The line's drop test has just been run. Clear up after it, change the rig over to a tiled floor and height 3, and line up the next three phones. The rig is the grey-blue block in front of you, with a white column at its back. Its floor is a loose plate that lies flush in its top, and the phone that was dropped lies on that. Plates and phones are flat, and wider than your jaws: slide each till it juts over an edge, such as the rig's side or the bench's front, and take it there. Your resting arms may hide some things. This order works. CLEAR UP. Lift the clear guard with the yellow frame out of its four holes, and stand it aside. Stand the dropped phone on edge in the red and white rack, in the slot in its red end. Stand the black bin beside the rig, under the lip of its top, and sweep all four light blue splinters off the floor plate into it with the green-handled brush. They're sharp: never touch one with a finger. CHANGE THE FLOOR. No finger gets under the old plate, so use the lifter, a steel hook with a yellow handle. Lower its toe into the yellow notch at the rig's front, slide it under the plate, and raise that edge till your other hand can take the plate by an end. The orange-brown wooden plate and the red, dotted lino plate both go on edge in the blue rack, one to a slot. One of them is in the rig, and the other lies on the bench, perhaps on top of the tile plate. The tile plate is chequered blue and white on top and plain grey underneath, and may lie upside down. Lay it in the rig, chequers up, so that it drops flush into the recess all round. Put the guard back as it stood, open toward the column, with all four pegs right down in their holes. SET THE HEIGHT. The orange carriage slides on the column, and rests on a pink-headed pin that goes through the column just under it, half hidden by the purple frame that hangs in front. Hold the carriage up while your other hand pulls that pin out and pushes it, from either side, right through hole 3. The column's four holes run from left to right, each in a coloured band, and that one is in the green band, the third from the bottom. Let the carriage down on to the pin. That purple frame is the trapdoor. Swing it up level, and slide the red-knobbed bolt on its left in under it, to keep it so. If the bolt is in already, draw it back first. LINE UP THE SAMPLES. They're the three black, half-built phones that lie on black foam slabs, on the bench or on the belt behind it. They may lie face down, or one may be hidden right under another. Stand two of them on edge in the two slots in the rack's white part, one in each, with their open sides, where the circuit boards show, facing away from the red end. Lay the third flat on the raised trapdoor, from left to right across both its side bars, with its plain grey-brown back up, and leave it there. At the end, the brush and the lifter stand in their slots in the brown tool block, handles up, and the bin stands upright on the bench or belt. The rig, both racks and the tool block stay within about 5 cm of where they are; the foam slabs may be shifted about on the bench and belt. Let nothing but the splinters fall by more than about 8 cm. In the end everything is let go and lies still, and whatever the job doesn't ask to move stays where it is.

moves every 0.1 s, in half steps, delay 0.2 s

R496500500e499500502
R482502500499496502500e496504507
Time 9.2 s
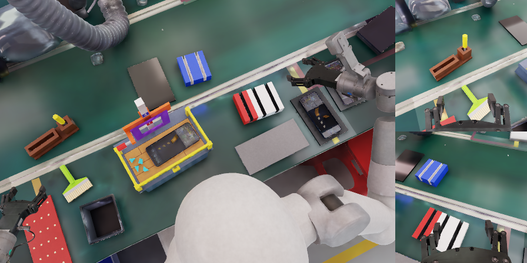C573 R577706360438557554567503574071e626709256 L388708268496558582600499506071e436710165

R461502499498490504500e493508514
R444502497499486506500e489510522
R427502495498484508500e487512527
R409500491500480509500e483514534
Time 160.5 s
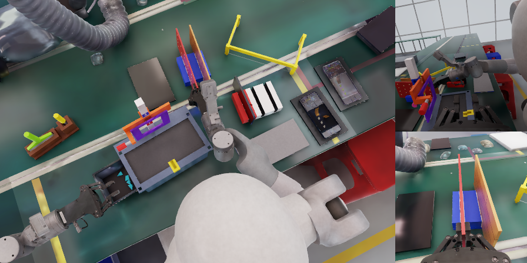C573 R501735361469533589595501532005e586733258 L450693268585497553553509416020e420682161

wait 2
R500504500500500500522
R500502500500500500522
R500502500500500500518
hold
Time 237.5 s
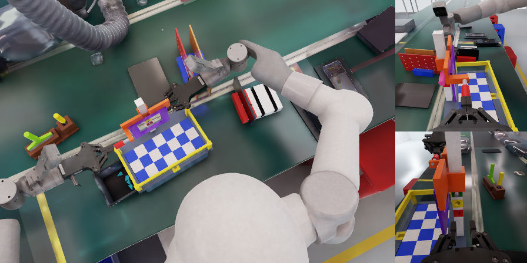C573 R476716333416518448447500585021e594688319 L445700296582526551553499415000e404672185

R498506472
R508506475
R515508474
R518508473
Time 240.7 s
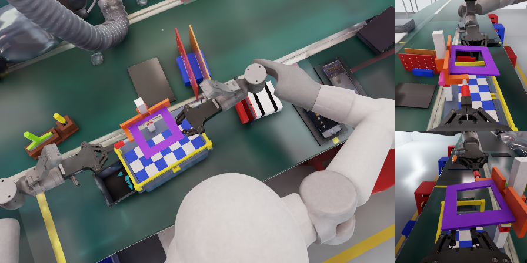C573 R486705310417518448447501585021e614680311 L445700296582526551553500415000e404671185

R500490500
R500488500
R500488500
R502492501
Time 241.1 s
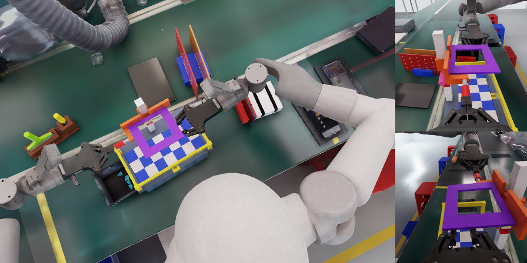C573 R487703309417518448447501585021e614679311 L445700296582526551553500415000e404671185

R502496501
hold
hold
hold
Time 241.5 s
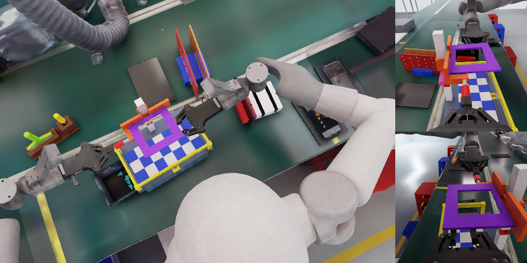C573 R487702309417518448447500585022e615679311 L445700296582526551553500415000e404671185

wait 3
L504500502
L507500504
L509502504
L507502504
L507502504
L509502504
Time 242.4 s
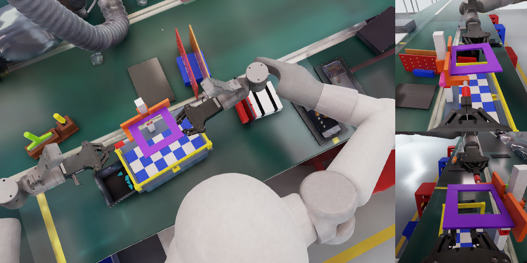C573 R487702309417518448447500585022e615679310 L446700297582525551553500415000e404671186

L512502503
L510502503
L509502504
L509502504
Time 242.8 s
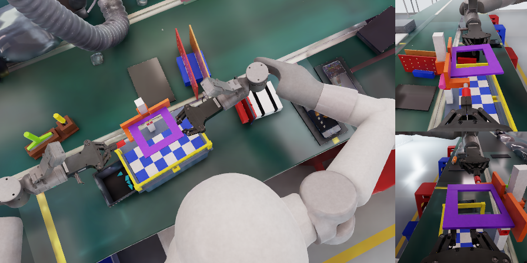C573 R487702309417518448447500585022e615679310 L447700297582525551553500415000e404672186

L509502504
L510502503
L510502503
L509502504
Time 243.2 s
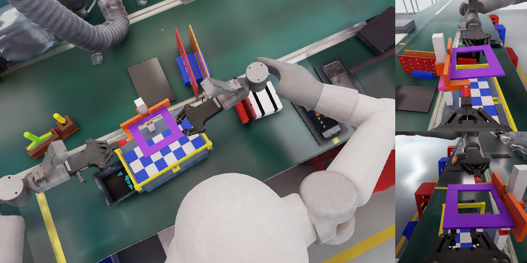C573 R487702309417518448447500585022e615679310 L448700298582525551553500415000e404672187

L509502504
L509502504
L500500500
hold
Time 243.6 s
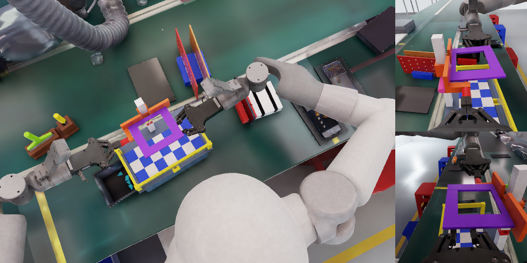C573 R487702309417518448447500585022e615679310 L449700299582525551553500415000e403672187

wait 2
R502502501499500502540 L494494495500500500540
R504504502499500502540 L485488490500500500540
R503508504500502500533 L479484488500500500540
R503510504500500500513 L477482489500498500540
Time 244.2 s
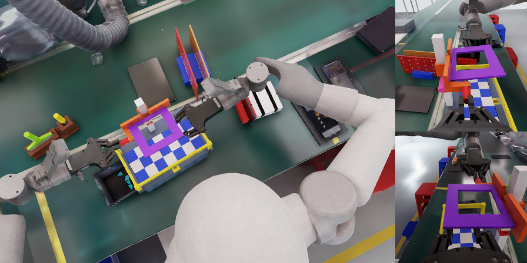C573 R487702309417518448447500585043e615679310 L449700298582526551553499415016e404672187

R511508505 L478482485500498500527
R516506508 L480484481500500500516
R517506511 L480484481
R516506512 L479482483
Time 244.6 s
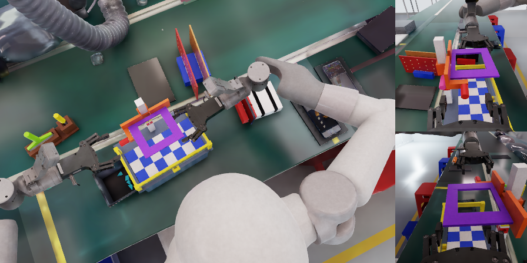C573 R488703310417517448447500585065e615679310 L445697295582525551553499415064e404670184

R517504511 L480482481
R510502507 L487488489
R511498505 L487490489
R513494504 L486486484
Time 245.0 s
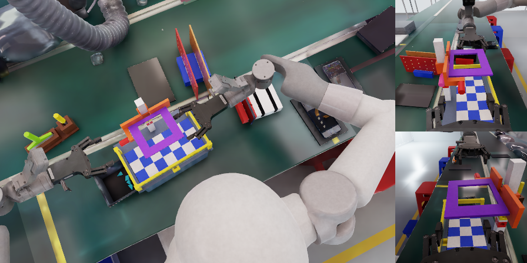C573 R491703312417518448447500585065e617678309 L442694292582525551553499415067e405668182

R514492507 L480482481
R515490505 L480482481
R514490507 L480484481
R509492504 L487490489
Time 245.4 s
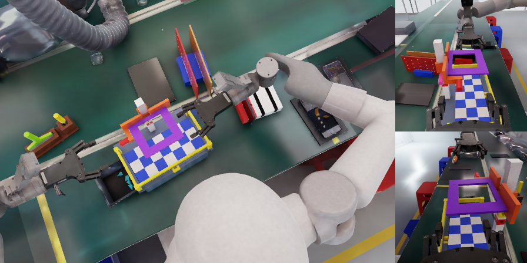C573 R494702313417518448447501585065e618677308 L439691288582525551553499415067e406667180

R513490506504502493500 L495494497
R519488507509502486500
R522484509511500486500
R522484509509500486500
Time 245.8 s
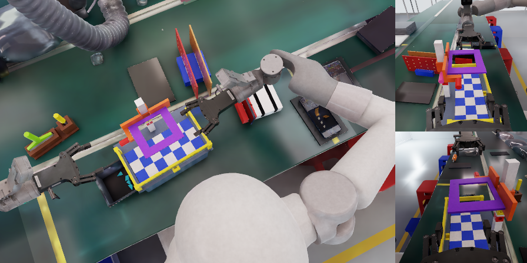C573 R497700315417521449448501585065e620675307 L437690287582525551553499415067e406665178

R514488507506500492500
R513490506506500492500
R515490505508500488500
R515488505510500489500
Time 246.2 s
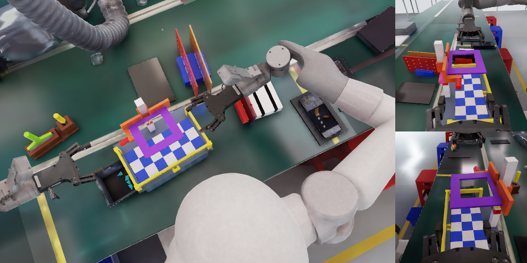C573 R501698316419531450448501585065e622672306 L437689287582525551553499415067e406665178

R513488504507500490500
R513490506506500492500
R513492506506500492500
R509494504505500494500
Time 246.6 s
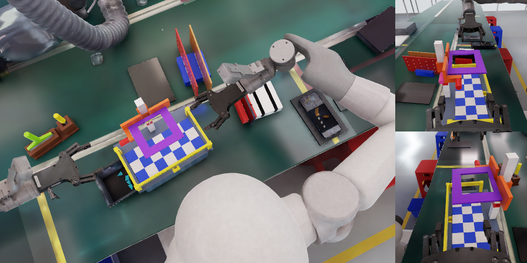C573 R504696317422539452448502585065e623669305 L437689287582525551553499415067e406665178

R507494504504500495500
R507494504504500495500
R509494504504500495500
R508496502504500495500
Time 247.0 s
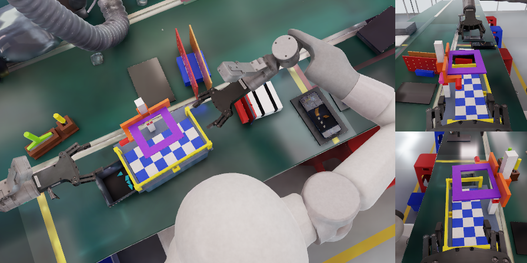C573 R506694318424544453448501586065e624668305 L437689287582525551553499415067e406665178

R507496504503500495500
R507496504503500495500
R506496505504500495500
R505496503504500495500
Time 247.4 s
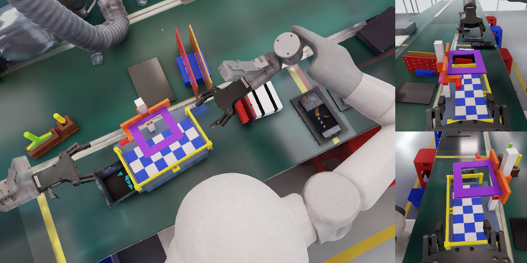C573 R507694318425548454448502586065e624667304 L437689287582525551553499415067e406665178

R505496503504500495500
R508496502503500495500
R507496504503500495500
R507496504504500495500
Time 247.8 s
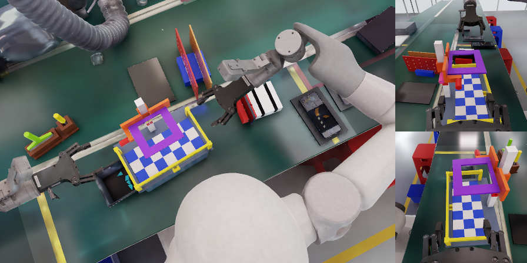C573 R509693319427552455449502586065e624667304 L437689287582525551553499415067e406665178

R507494504e503486499
R504496502e503486499
hold
hold
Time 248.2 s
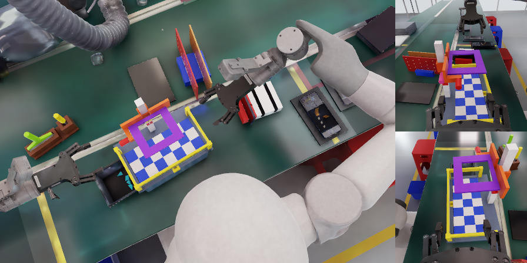C573 R510692319428554456449502586065e624665304 L437689287582525551553499415067e406665178

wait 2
R501502503501500498500e500500500
R503504504e500502500
R503508508503502499500e501506498
R505514512e502508496
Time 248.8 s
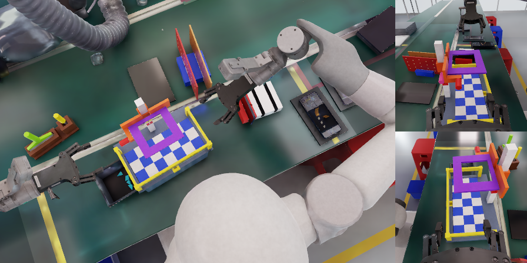C573 R510692320428555457449501586065e625665304 L437689287582525551553499415067e406665178

R509520513503504499500e504510495
R511524519e505512494
R515528520503504499500e506516492
R519532525505506498500e507516490
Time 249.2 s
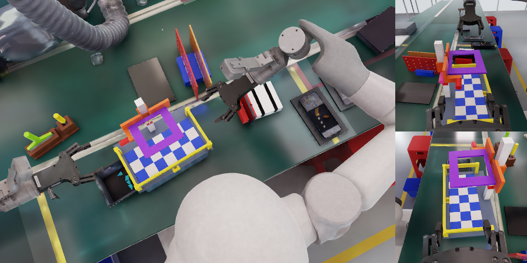C573 R511694322428556459450499587065e625666303 L437689287582525551553499415067e406665178

R523536527505506498500e508516488
R525540530504506495500e508516488
R531544533505508494500e509518486
R535546533507508495500e511516483
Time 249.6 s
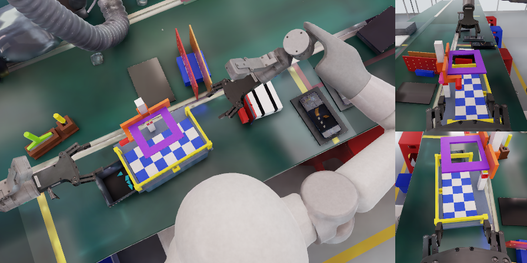C573 R515700328427558464454496588065e627669301 L437689287582525551553499415067e406665178

R542552532505508494500e512514479
R549556533507508490500e512514479
R552558534508508488500e512512479
R558558533506508487500e513508478
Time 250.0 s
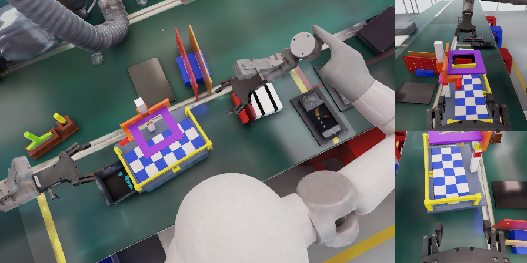C573 R522709335428563472458492591065e629672298 L437689287582525551553499415067e406665178

R565560532507510486500e514506476
R572562531508508484500e515502474
R576564526507508481500e513500478
R581562526508506479500e513496478
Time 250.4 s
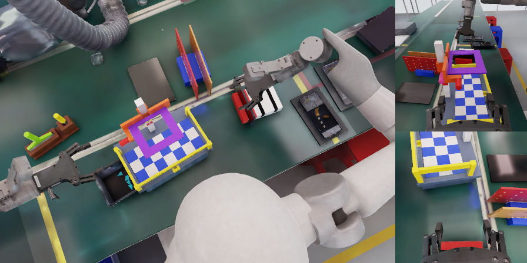C573 R534720342432571481463489592065e631674294 L437689287582525551553499415067e406665178

R583558522508504479500e512494479
R586556520506504478500e512492479
R590554517505504476500e511490481
R591550513505504476500e511488483
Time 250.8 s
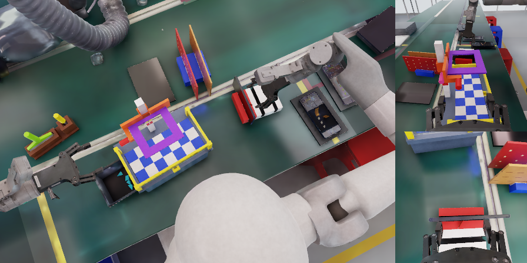C573 R550731348442581489465488593065e634673289 L437689287582525551553499415067e406665178

R590544512505502476500e511486483
R590542508506500474500e509486486
R588538507505498476500e508486488
R584534505502496477500e506486492
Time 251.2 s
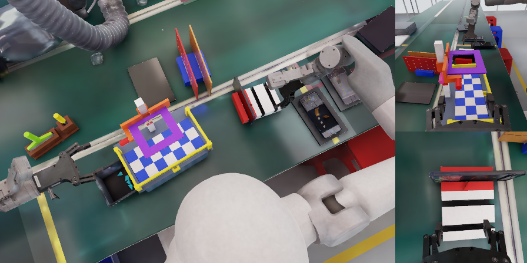C573 R568740352457590494464489593065e636671286 L437689287582525551553499415067e406665178

R582530505503498475500e504486495
R576524504502496477500e503486495
R571522501502496479500e502486496
R565518503502496479500e501486498
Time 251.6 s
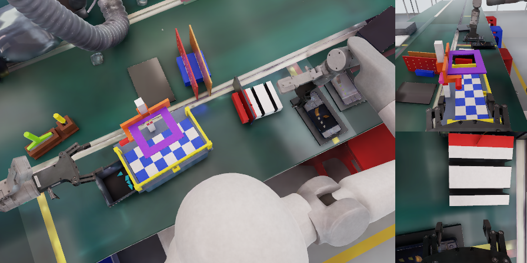C573 R584746354472596497460491591065e637668284 L437689287582525551553499415067e406665178

R560516500501496480500e501488498
R554512499500496482500e500490500
R549510499501496485500e500492500
R540508500500496487500e500492500
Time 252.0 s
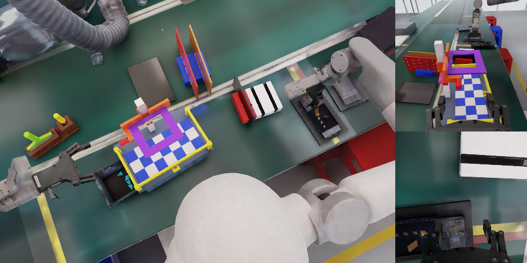C573 R597748355486599498457495590065e637665284 L437689287582525551553499415067e406665178

R536508500499496488500e499494502
R527506500500496491500e499494502
R521504499499498493500e500496500
R512504497e500498500
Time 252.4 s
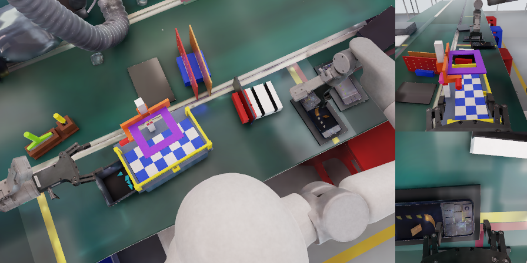C573 R604750356495600499454499589065e637664284 L437689287582525551553499415067e406665178

R507502499e500500500
R504502500
hold
hold
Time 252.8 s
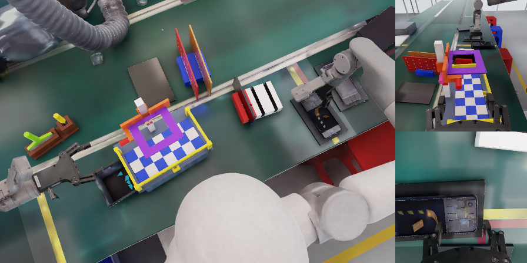C573 R606750355497600498453500588065e637664284 L437689287582525551553499415067e406665178

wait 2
R498502499
R497504496
R495506497
R496506498
R495506496
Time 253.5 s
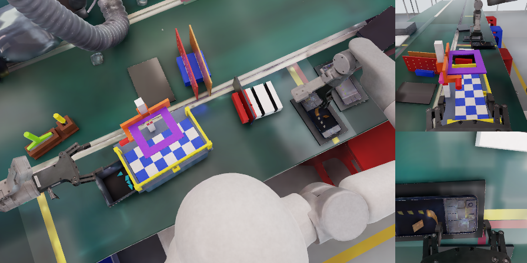C573 R606751355497600498453500588065e637664284 L437689287582525551553499415067e406665178

R495508493
R495510493
R497506496
R499508497
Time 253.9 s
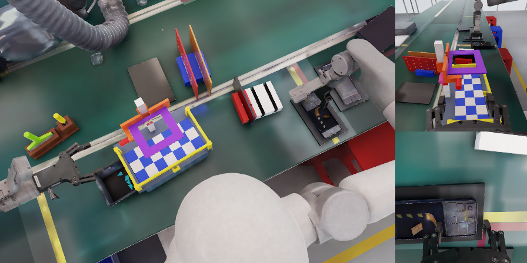C573 R605751355497600498453500588065e637663285 L437689287582525551553499415067e406665178

R499510497
R502512496
R501510498
R501510498
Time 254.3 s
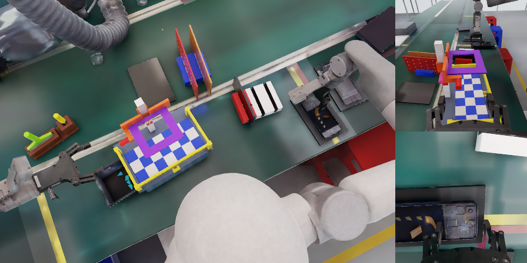C573 R605753355497600499453500588065e637663285 L437689287582525551553499415067e406665178

R501510498
R502510496
R500510496
R499512497
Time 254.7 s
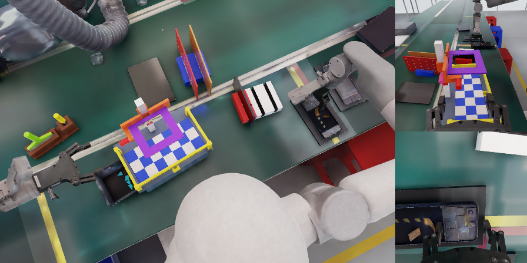C573 R605754355497600499453500588065e637663285 L437689287582525551553499415067e406665178

R499510497
R502506496
R502504496
hold
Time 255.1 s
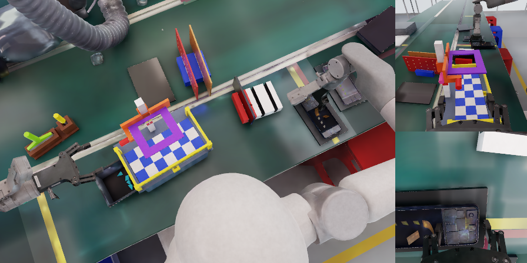C573 R605756355497600498453500588065e636663286 L437689287582525551553499415067e406665178

hold
hold
R500500500
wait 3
R500500500500500500460
R500500500500500500460
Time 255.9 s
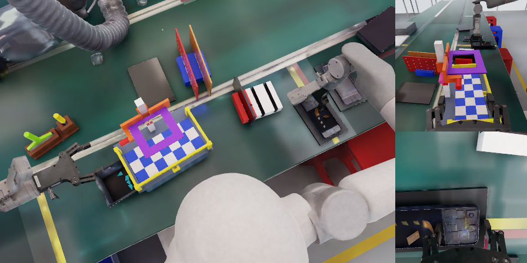C573 R605756355497600498453500588065e636663286 L437689287582525551553499415067e406665178

R498498504502500501460
R498498504502500501460
R498500504502500501460
hold
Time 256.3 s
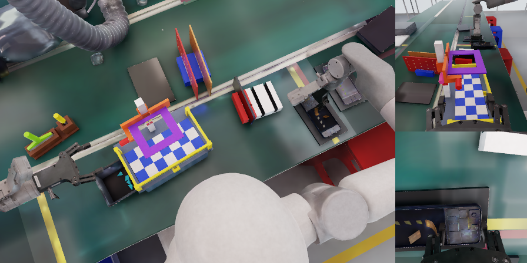C573 R605756355497600498453501588055e636663286 L437689287582525551553499415067e406665178

R499494502
R500488500
R504486491502502501490
R510484485502504501460
R508488488502504501460
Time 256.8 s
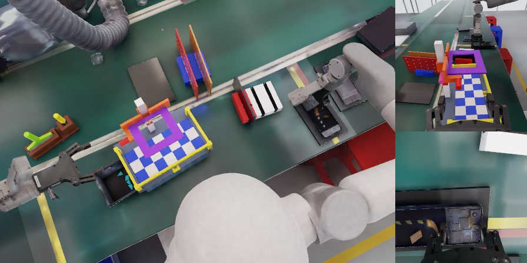C573 R605755354497600498453501588051e637663285 L437689287582525551553499415067e406665178

R507492490502504501460
R510494485502504501490
R513496482502506501490
R510496485
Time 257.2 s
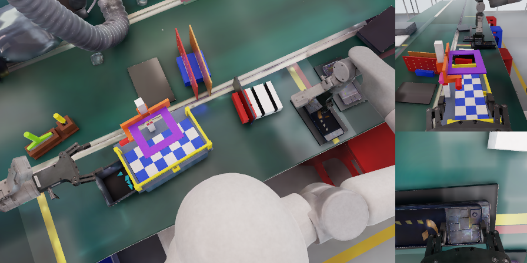C573 R608754350497600498456501590051e639665280 L437689287582525551553499415067e406665178

R509496486502504501490
R508496488
R507496490500504500490
R507496490
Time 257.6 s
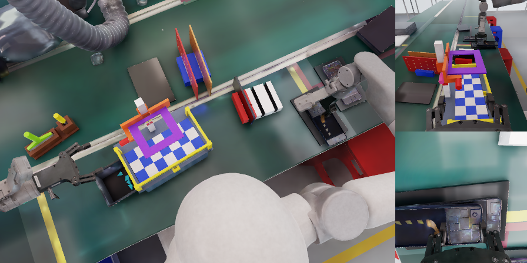C573 R610754347497600498459500591051e640667275 L437689287582525551553499415067e406665178

R506496492503502499490
R505498494
R504500493502502501490
R505500494
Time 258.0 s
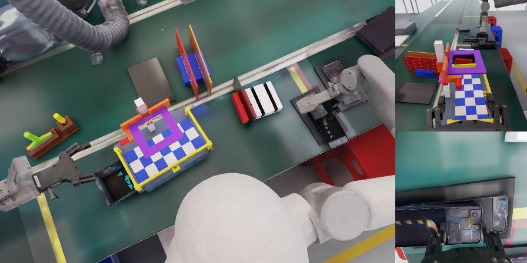C573 R612753345497600498460500592051e641668272 L437689287582525551553499415067e406665178

R505500494
R504500495500502500490
R503502495
R504502495
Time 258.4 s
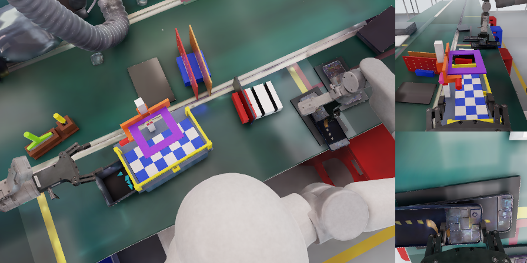C573 R613754343497600499462500592051e641668270 L437689287582525551553499415067e406665178

R505502494500502500490
R505502494
R504500493
R502502496502502501490
